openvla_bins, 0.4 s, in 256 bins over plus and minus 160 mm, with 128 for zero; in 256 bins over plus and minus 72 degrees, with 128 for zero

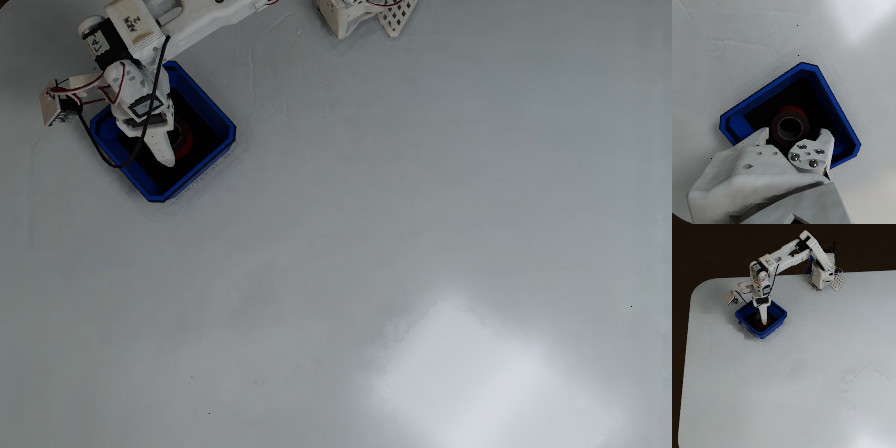R -169 -101 677, 3 16 99, 16 97 -16, 51. Camera 688, -3 -18 -98

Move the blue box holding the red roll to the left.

146 150 111 123 115 91 63
